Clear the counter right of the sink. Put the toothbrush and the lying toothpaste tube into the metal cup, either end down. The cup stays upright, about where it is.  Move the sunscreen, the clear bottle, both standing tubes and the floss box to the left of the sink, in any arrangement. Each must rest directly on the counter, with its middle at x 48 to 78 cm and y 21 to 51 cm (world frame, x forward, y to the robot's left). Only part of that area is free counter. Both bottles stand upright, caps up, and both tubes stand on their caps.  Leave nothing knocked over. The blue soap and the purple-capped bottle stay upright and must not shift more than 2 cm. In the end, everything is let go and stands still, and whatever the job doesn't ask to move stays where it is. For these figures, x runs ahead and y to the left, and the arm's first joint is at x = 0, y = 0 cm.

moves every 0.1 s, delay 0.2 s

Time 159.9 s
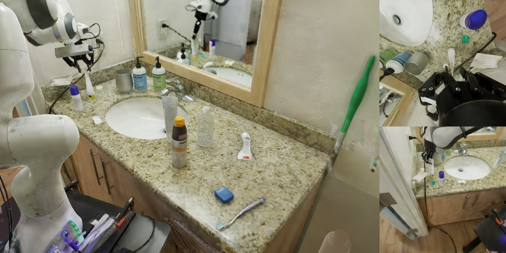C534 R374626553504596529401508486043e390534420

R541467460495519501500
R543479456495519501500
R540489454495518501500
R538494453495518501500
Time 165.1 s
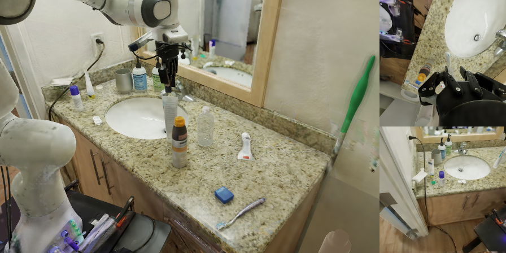C534 R481610463503600499525501597043e413514369

R493503498502500503500
R493503497502500504500
R493503497502500504500
R493503497502500504500
R493503497502500504500
R493503498502500504500
R493502498502500503500
R493500500502499503500
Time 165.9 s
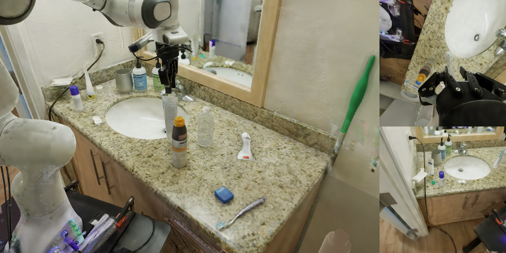C534 R481611463503600499526501597043e413514369

R493499500502499502500
R494499501502499502500
R494499501502499502500
R494499501502499502500
R494499500502499502500
R494499500502499502500
R494499500502499502500
R495499501
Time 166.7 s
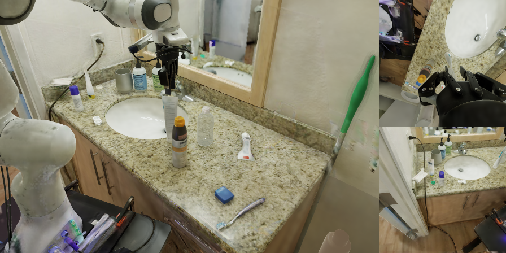C534 R481611463502600499526500597043e413514368

R495499501
R495499501
R495499501
R495499501
R495499501
R496499500
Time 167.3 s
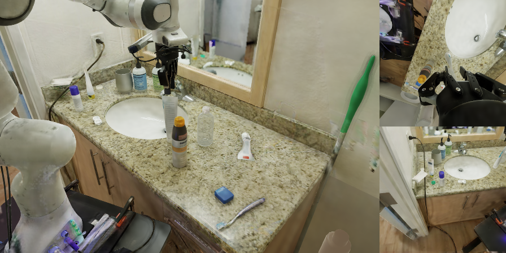C534 R481611463502600499526500597043e413514368

R497500500
hold
hold
hold
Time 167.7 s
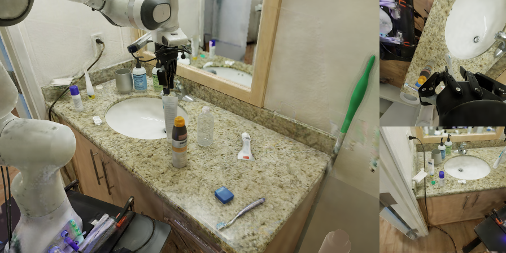C534 R480611463501600500526499597043e412514367

hold
R501512499500494500500
R503525498500490500500
R503536497500490500500
R503543497499493500500
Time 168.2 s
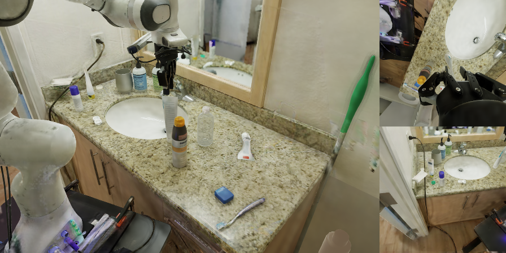C534 R480613462501600501521499598043e413514367

R503541499498496500500
R503537501
R504528503
R505521503
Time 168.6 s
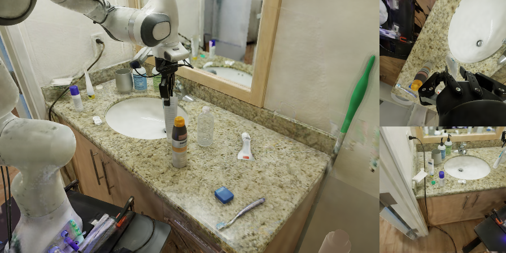C534 R479624461500600502515498599043e413514370

R505513502499500500460
R505508502499500500460
R504504501499500500461
R504503502499500500471
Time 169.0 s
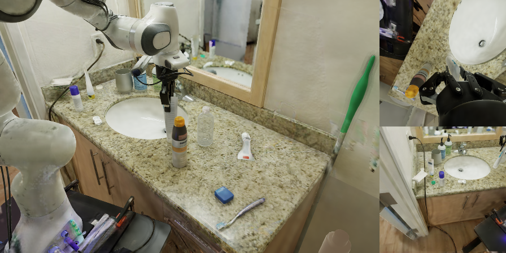C534 R479628461500600501515499599034e414515373

R504503502499500500481
R504503502499500499488
R504503502499500499488
R504503502499500499488
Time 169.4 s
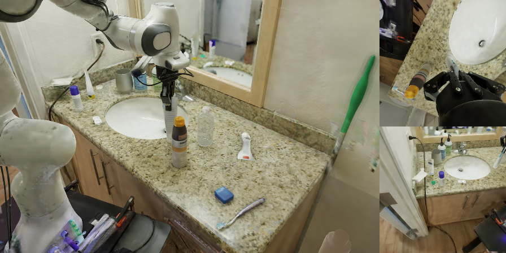C534 R479628461500600501515499599011e414515373

R504503501
R504503501
R504503501
R504503501
R504496501
R504490501
R504480501
R504470501
R503466500
R501465498
R500472497
R500480496
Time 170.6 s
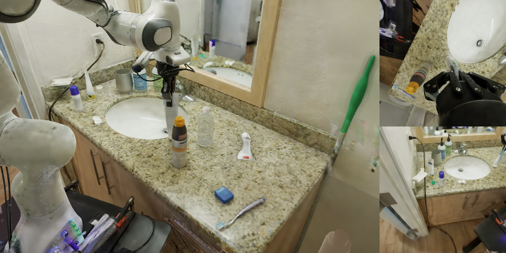C534 R480623463500600503515497599011e414514371

R501487496497500499490
R501490495496500499490
R502491495496500499490
R502491496496500499490
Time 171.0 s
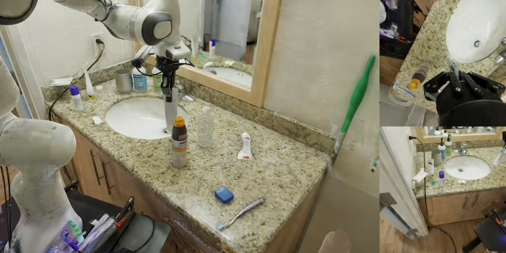C534 R480620463499600504515497599011e413514370

R502491496497500499490
R502491496497500499490
R502491496497500499490
R502491496497500499490
R502491496497500499490
R503491497497500498490
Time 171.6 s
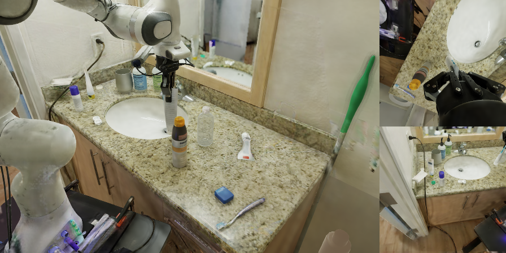C534 R480620463499600503515497599011e413514370

R502493498
R501496499
R501498498
R501499498
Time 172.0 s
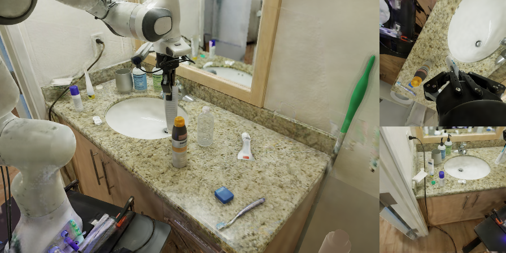C534 R480618462500600501514499599011e413514369

R501499498
R501499498
hold
hold
hold
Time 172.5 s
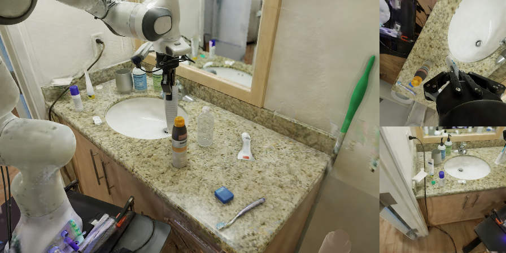C534 R480618462500600501514499599011e413514369

hold
hold
hold
hold
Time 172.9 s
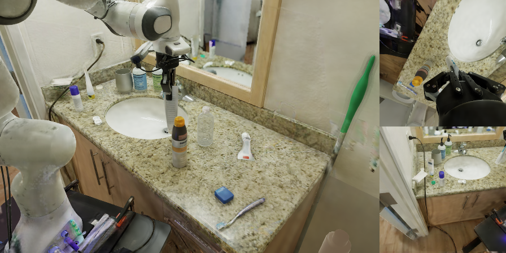C534 R480618462500600500515499599011e413514369

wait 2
R489496507500498500490
R478492514500496500490
R467487520500492500490
R461484524500489500490
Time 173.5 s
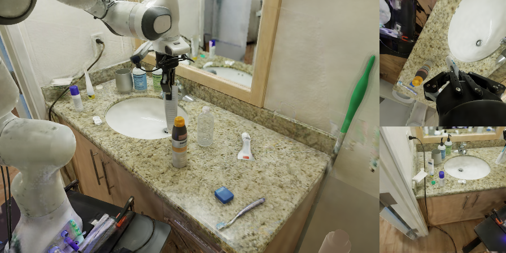C534 R479617463500600500514500599011e413514369

R459483525500487500490
R471488518500490501490
R472488518500489501490
R471488518500488501490
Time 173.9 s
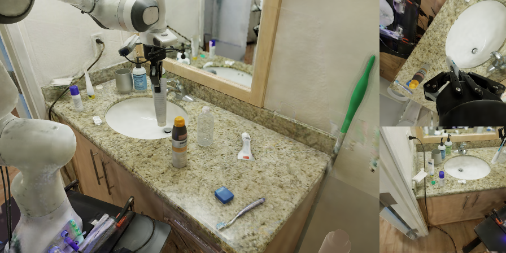C534 R468613469501600500504500600011e411514368

R465486522501485501490
R469489519501487501490
R467488520501486501490
R465488519500485502490
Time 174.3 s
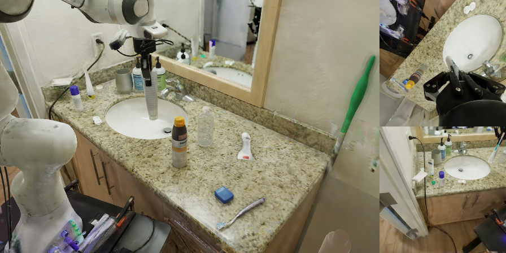C534 R458608475501600500492500600011e410514368

R461486521500484502490
R467489518500487502490
R465488519501486502490
R462488519501485503490
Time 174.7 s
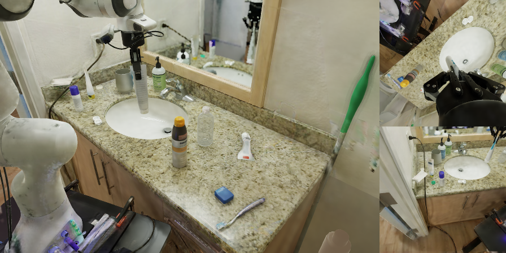C534 R448604480502600500480501598011e409514368

R458487521500483503490
R464489518500486504490
R461489518500486504490
R460489519500485504490
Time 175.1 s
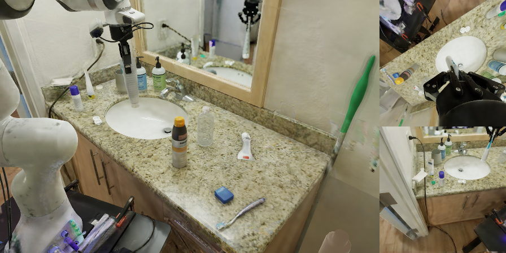C534 R439600484504600500467501594011e408514369

R455489521500484504490
R462492519500487504490
R460492520500486504490
R459492521499485505490
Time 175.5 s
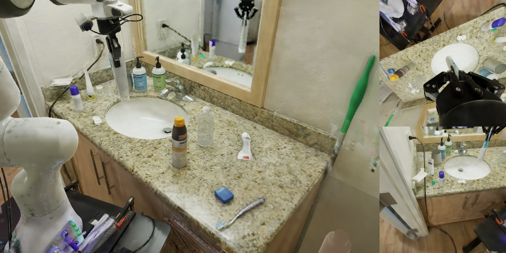C534 R429596487504600501456501590011e407514370

R455491523499484505490
R462494521499487504490
R460494522499487504490
R458493523499486504490
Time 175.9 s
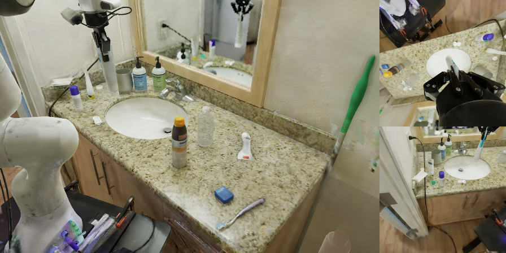C534 R417592491503600501444501583011e406514371

R454491524499484504490
R461494522499487504490
R459494523498487504490
R458494524498486504490
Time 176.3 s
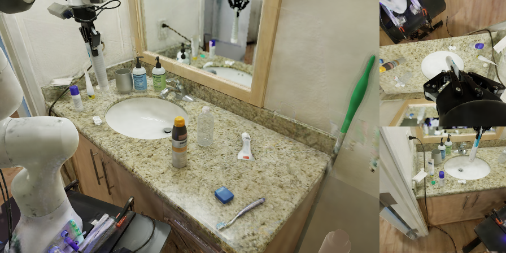C534 R407588495504600502434501575011e405514374

R454493527498485504490
R460495524498487504490
R459496525498487504490
R457496527498486504490
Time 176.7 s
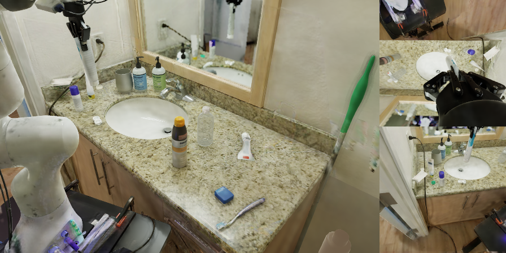C534 R396584500504600502426501567011e403514379

R453495529498485504490
R459497526498488504490
R458497527498488504490
R457498528498487504490
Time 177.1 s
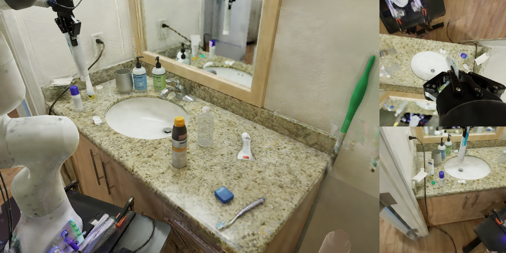C534 R386582504503600502419502558011e400515385

R453497531498486504490
R459499527498488504490
R457503529498488504490
R455506530498487504490
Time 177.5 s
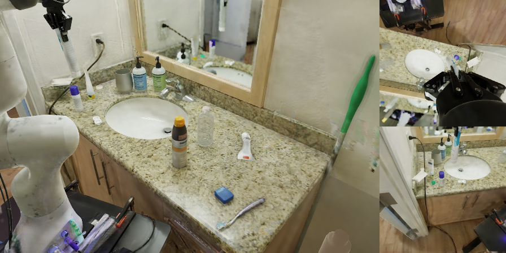C534 R376579510503600502413502550011e397517391

R451508533498486504490
R458508528498489504490
R461519527498489504490
R464529525498488504490
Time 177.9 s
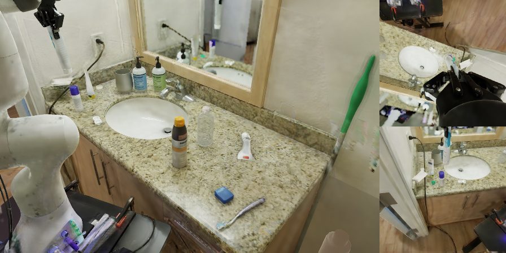C534 R365579516503600502409502541011e394520399

R464538525498487504490
R469533522499489504490
R474538520500490504490
R479543518501489504490
